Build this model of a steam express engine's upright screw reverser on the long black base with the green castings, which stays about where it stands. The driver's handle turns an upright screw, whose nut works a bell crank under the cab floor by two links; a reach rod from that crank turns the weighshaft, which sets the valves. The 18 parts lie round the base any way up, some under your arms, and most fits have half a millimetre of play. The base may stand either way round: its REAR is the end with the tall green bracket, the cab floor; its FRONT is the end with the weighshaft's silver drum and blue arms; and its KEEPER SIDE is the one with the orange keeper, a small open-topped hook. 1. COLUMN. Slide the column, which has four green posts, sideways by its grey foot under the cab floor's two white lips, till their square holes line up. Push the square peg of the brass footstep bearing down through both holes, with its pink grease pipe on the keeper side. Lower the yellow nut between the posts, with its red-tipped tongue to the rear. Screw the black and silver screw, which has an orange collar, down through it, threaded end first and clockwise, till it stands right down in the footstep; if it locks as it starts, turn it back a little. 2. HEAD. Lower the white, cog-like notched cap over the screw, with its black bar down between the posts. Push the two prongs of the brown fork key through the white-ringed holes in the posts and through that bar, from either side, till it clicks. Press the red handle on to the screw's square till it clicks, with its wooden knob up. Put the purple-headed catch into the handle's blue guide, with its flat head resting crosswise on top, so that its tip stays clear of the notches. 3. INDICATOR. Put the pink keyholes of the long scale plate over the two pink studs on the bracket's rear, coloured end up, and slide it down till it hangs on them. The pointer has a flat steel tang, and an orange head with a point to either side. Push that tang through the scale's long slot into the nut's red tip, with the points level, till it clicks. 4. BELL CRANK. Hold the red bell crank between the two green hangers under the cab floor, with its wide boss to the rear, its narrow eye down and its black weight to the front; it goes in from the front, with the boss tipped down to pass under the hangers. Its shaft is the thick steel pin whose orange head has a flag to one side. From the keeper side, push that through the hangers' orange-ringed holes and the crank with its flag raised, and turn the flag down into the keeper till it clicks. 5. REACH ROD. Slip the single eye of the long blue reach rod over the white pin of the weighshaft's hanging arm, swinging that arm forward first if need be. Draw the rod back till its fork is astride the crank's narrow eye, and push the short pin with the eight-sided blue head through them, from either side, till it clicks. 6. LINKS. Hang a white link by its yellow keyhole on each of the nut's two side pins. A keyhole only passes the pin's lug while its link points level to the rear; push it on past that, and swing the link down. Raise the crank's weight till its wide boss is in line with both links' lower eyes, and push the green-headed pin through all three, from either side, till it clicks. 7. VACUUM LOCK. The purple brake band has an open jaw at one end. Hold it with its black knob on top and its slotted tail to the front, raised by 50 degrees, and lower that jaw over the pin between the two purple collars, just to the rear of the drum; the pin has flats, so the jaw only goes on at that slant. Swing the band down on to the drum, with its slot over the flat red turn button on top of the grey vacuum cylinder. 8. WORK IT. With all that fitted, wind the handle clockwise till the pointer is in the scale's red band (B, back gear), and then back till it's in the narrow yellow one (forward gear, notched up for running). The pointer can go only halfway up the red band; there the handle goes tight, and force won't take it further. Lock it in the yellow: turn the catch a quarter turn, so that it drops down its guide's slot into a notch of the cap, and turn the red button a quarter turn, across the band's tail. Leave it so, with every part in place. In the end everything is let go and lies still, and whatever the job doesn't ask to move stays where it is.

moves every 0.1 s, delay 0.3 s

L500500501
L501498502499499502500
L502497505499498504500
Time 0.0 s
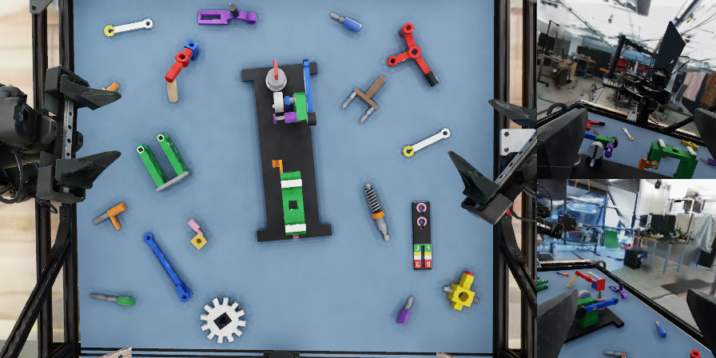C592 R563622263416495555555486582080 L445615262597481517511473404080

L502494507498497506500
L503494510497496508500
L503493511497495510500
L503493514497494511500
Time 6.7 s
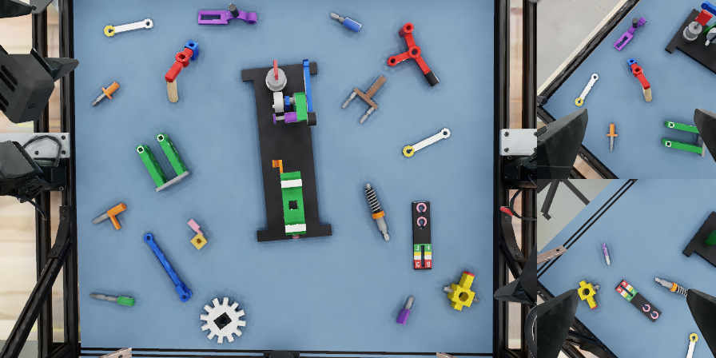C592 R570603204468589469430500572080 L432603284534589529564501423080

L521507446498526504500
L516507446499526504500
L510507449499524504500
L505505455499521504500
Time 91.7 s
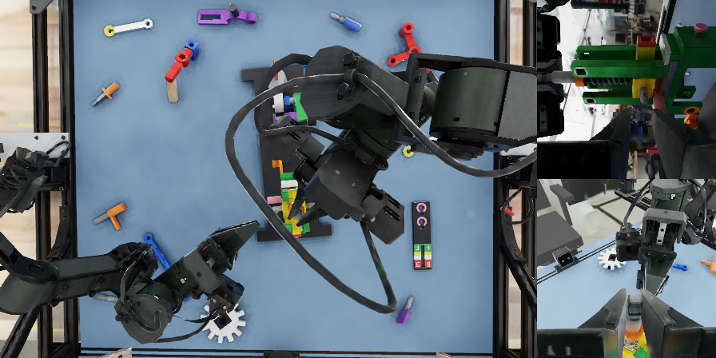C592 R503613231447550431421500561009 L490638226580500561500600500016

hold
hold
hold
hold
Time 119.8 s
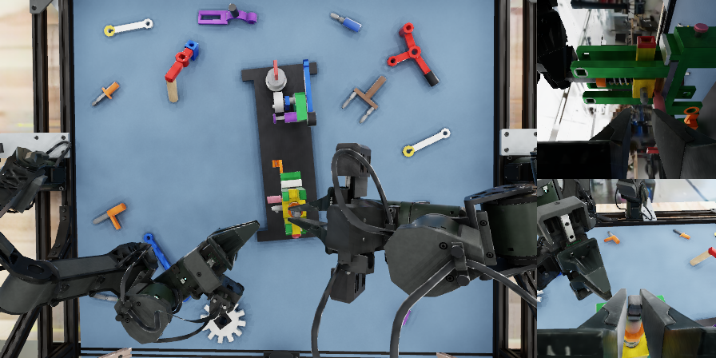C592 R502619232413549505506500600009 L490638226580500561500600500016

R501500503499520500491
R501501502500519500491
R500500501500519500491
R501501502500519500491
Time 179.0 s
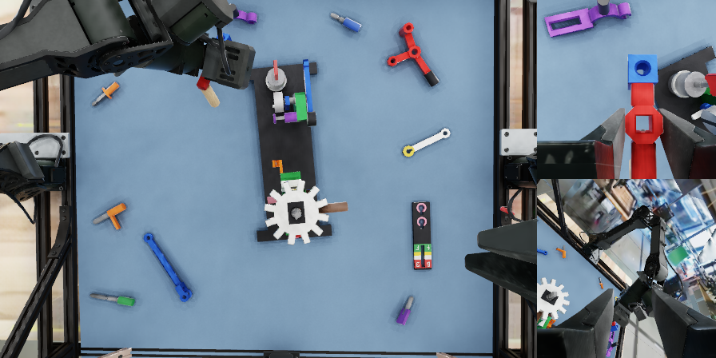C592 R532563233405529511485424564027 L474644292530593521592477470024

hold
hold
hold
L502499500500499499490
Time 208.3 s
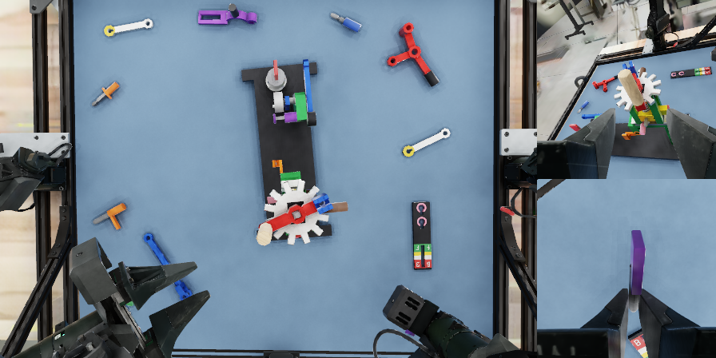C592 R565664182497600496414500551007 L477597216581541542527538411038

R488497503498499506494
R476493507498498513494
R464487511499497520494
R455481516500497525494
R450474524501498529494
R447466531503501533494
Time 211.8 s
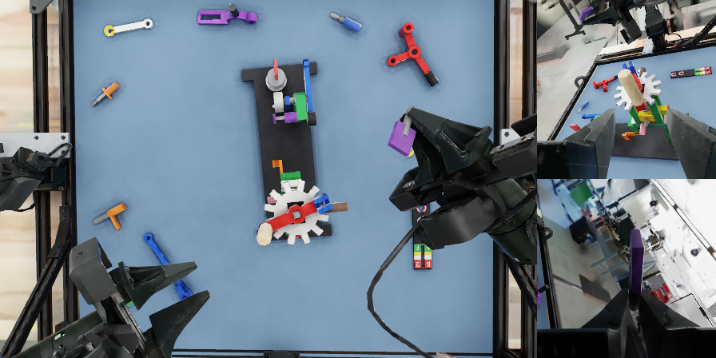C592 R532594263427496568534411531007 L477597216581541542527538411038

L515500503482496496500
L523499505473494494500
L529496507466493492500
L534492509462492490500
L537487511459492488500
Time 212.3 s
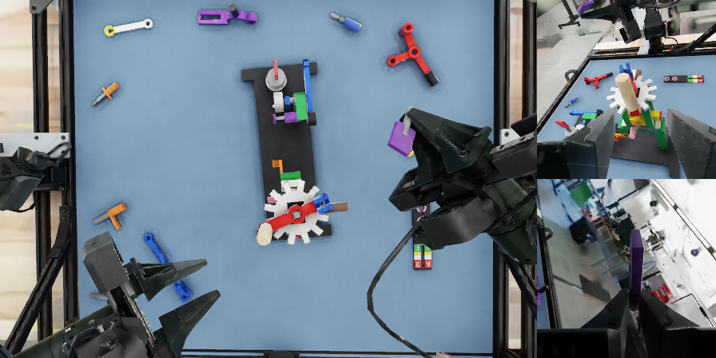C592 R532594263427496568534411531007 L481597217581545538532521408038

L537482514458492487500
L536476518458493486500
L534472521460495486500
L529472522464497487500
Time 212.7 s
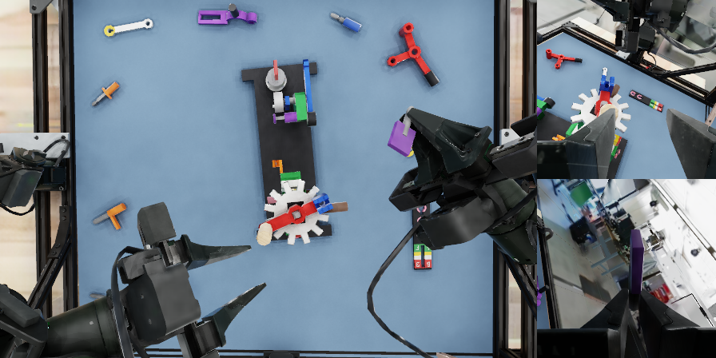C592 R532594263427496568534411531007 L495594221585548523542467415038

L524473522469498489500
L518476519475499491500
L512480516482499493500
L507488509489500496500
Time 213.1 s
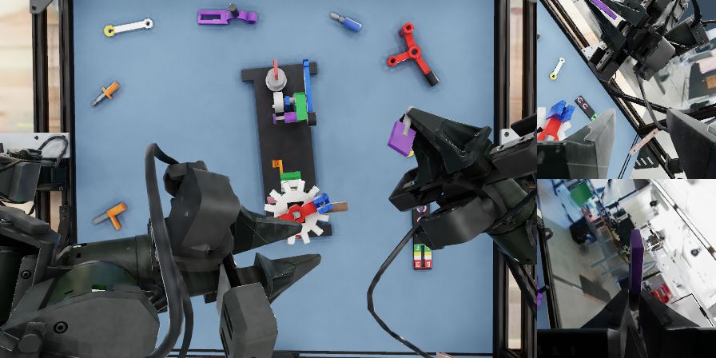C592 R532594263427496568534411531007 L507584230592538506536422449038

L502494504496500498500
hold
hold
hold
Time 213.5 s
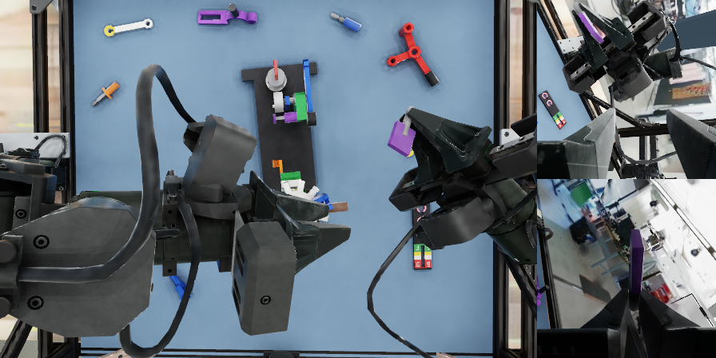C592 R532594263427496568534411531007 L511577236595531500529410468038

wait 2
L503502502497500500500
L509507508490501501500
L515510517481502501500
L519514524473502502500
L519515529469502503500
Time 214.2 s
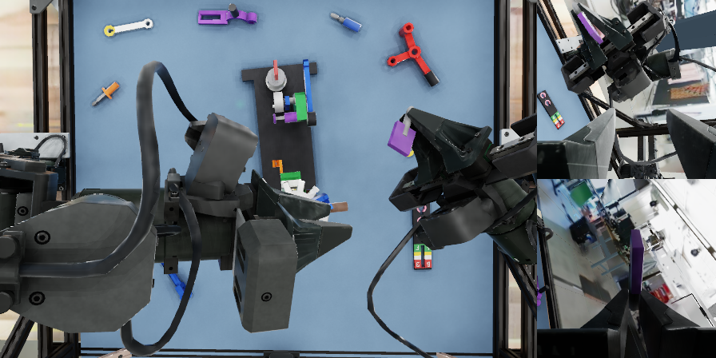C592 R532594263427496568534411531007 L512577236595531499529409471038

L516516532468503504500
L511514531471503504500
L507511528476503503500
L504506517485502502500
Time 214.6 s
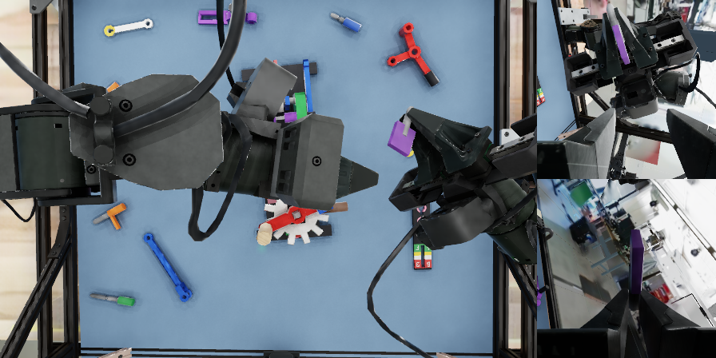C592 R532594263427496568534411531007 L519584247594530485531405506038

L501501507494501501500
hold
hold
hold
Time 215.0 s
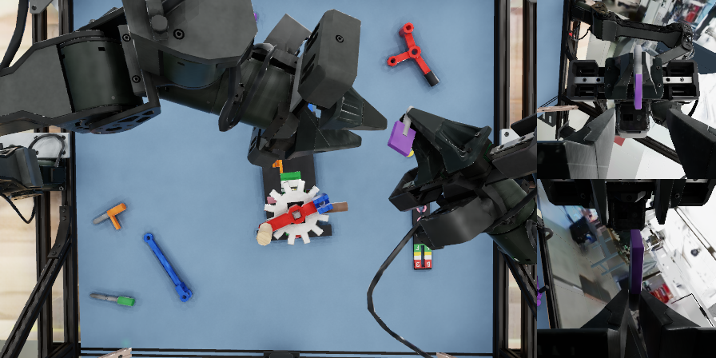C592 R532594263427496568534411531007 L521588256593527474535412532038

hold
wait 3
L502501500500499499479
L504502500500499499479
L505503499500500500487
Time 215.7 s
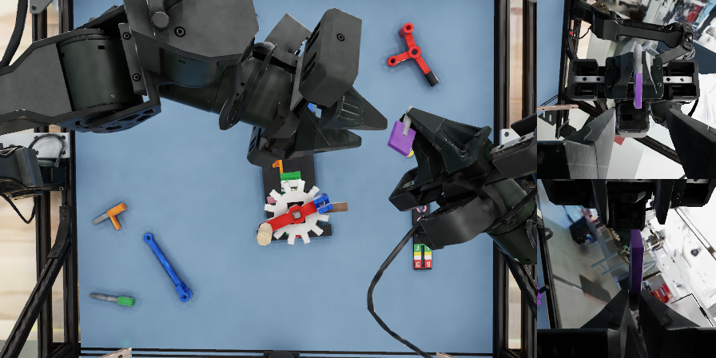C592 R532594263427496568534411531007 L521587256593527474535412532038

L505502499
L504500499
L504501498
L505503499
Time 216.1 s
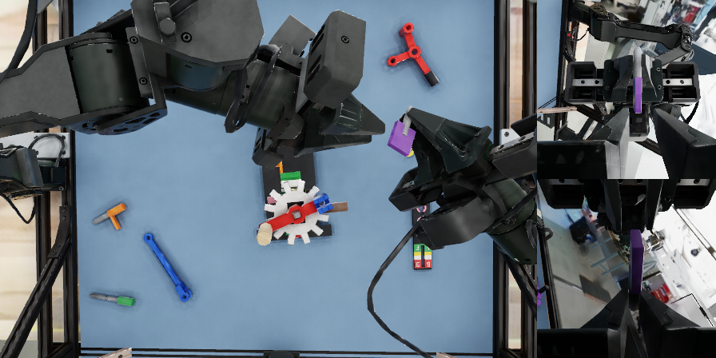C592 R532594263427496568534411531007 L523588256593527475534411532018

L505502499
L504501499
L504500498
L505503498500500499500
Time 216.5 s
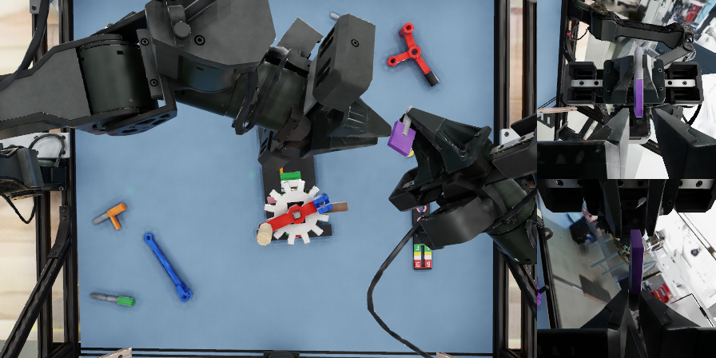C592 R532594263427496568534411531007 L525588256593527475534411531018

L505502498
L505502499
L504502499
L504501499
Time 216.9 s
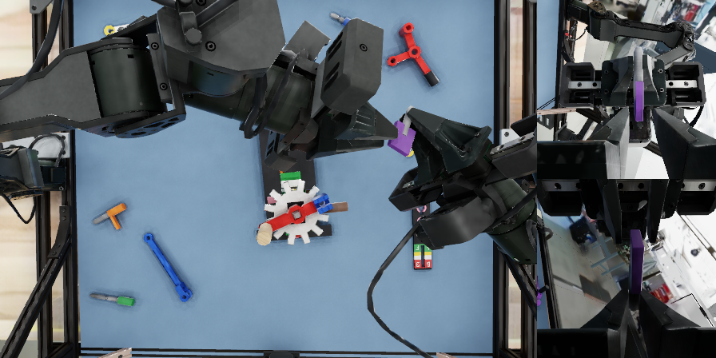C592 R532594263427496568534411531007 L526589255593526475533411531018

L504501498
L504501499
L504501498
L504501498
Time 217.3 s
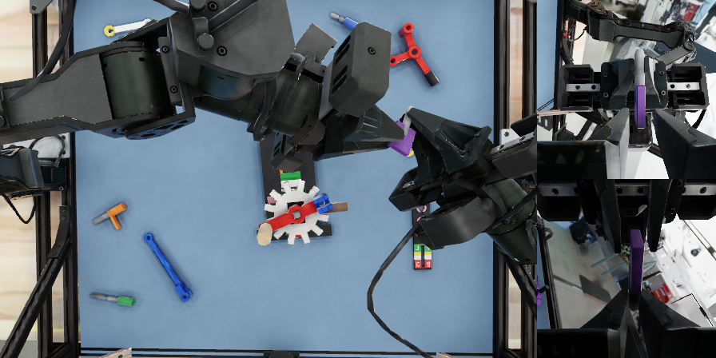C592 R532594263427496568534411531007 L528589255593526475533411531018

L504501499
L505502498
L505502498
L505502499
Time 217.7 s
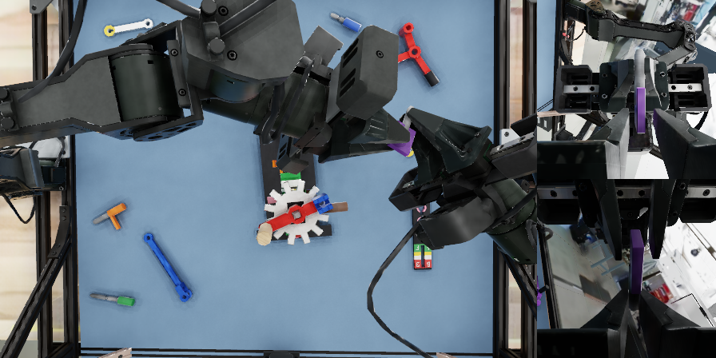C592 R532594263427496568534411531007 L530590254593526475533411531018

L504502499
L502501499
hold
hold
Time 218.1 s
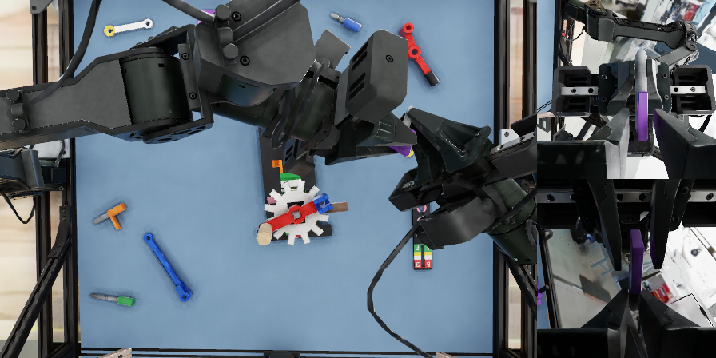C592 R532594263427496568534411531007 L531590254593526475533411531018

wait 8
L500500500500500500482
L500499501500500500482
L500500500500499500492
L500499500500500500495
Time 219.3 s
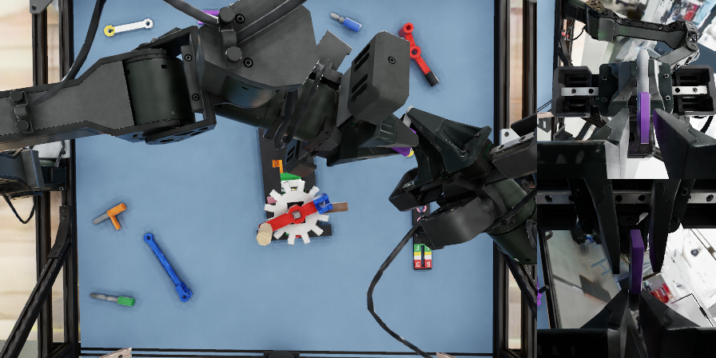C592 R532594263427496568534411531007 L532591254593526475533411531018

L500500501500500500495
L500500501500500500495
hold
hold
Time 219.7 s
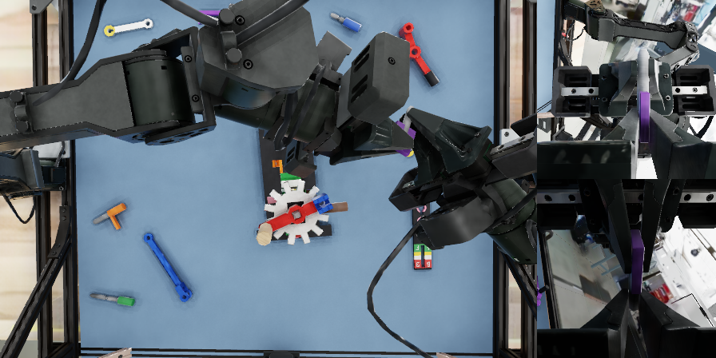C592 R532594263427496568534411531007 L532591254593526475533411531005

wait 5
R500500500500500500517
R500499500500500501517
R500499499500499500514
hold
hold
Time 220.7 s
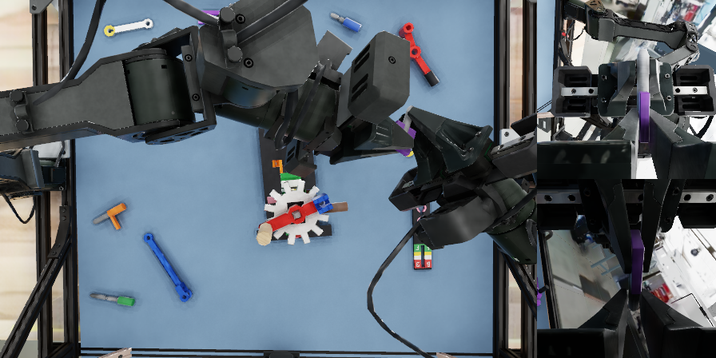C592 R532594263427496568534411531009 L532591254593526475533411531005

hold
hold
hold
hold
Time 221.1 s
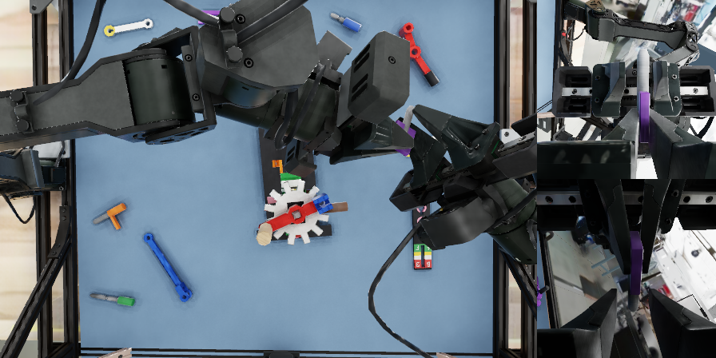C592 R532594263427496568534411531023 L532591254593526475534411531005

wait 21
R505501495
R515502484
R524503477
R522503482500502499500
R511502492
R503500498
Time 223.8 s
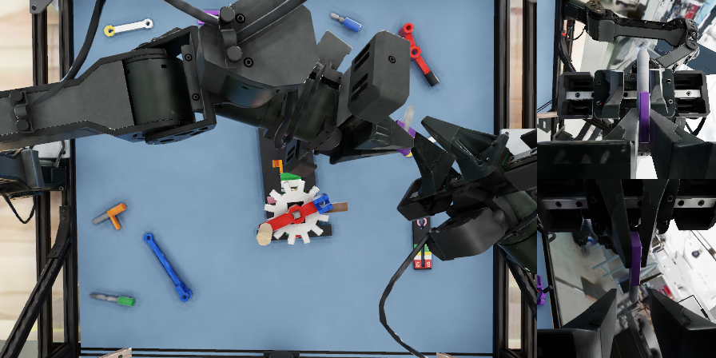C592 R536594259426495567534412532023 L532591254593526475533411531006

hold
hold
hold
hold
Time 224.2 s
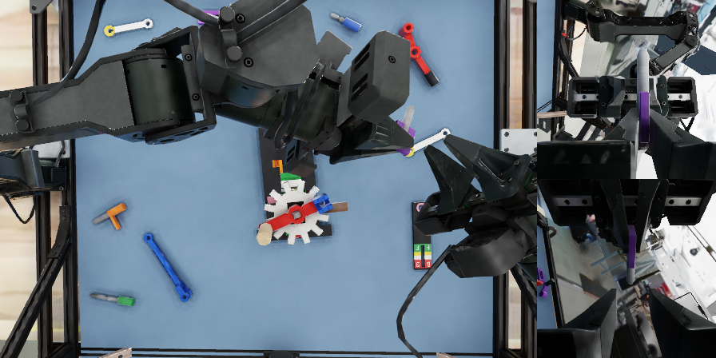C592 R540595255427496569534411531023 L532591254593526475533411531006

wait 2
L500500498501499500495
L501500492507499500495
L500500487514498501495
L498501480521499502495
L495500476525498502495
L491499474529499503495
L488498476531499504495
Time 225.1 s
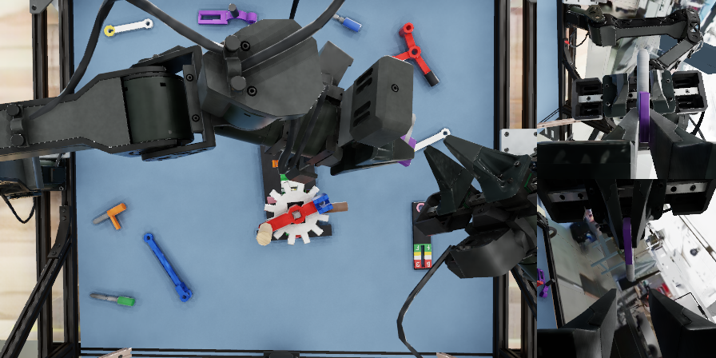C592 R540595255427496569534411531023 L532591250593530480534408520006

L485498476531500504495
L484497480530501504495
L485497483526502505495
L487496489520501504495
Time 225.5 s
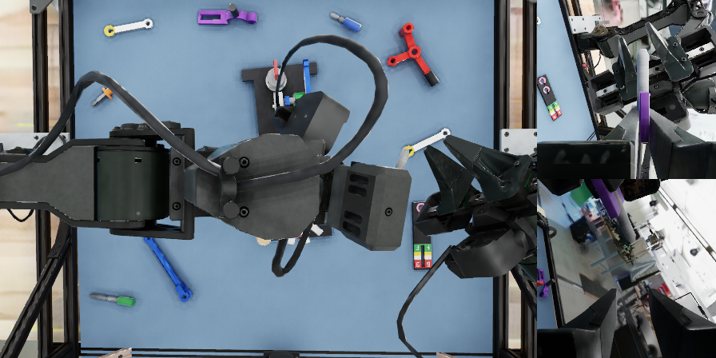C592 R540595255427496569534411531023 L528590240591541494539410483006

L492497493512500502495
L497499498505500501495
hold
hold
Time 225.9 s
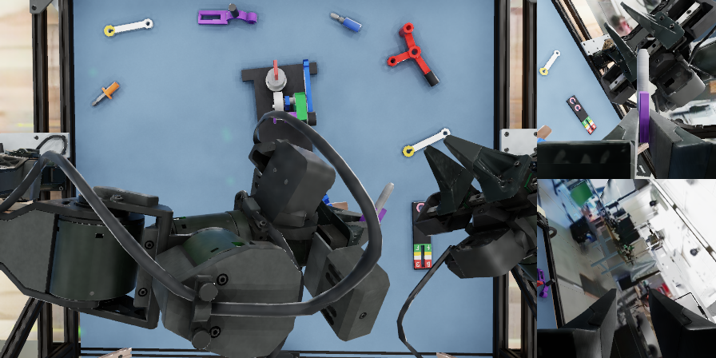C592 R540595255427496569534411531023 L523589233589546506543422455006

hold
hold
hold
L499502497503501501495
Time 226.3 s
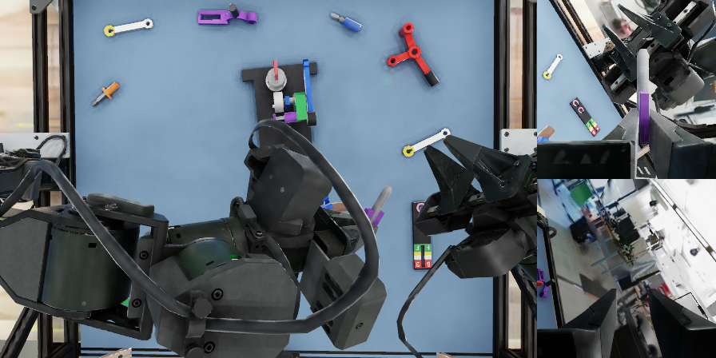C592 R540595255427496569534411531023 L522589233588546508544424452006

L494505490509502503495
L488511481518504507495
L481516473526505511495
L475515470533507512495
L470514468538510513495
L467511469540512514495
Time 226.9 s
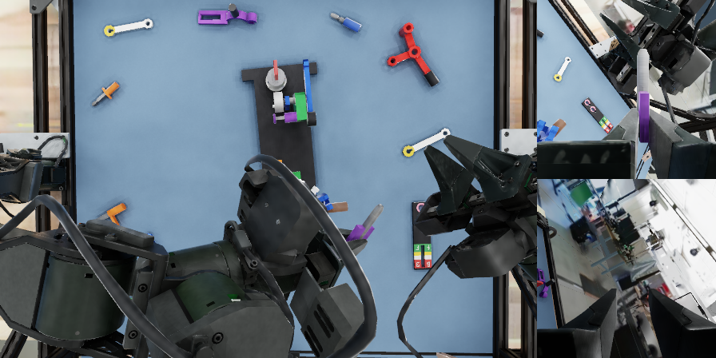C592 R540595255427496569534411531023 L519591227585551512547436439006

L465506471541512514495
L466501475539511512495
L470497480534511509495
L477496486526508507495
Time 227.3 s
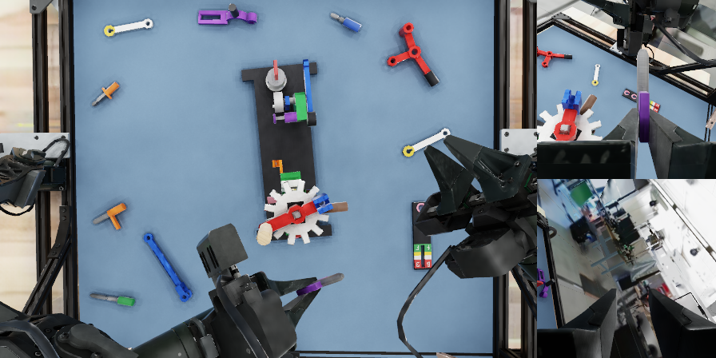C592 R540595255427496569534411531023 L507596214578556528542486411006

L486497492517505504495
L494498497507502501495
hold
hold
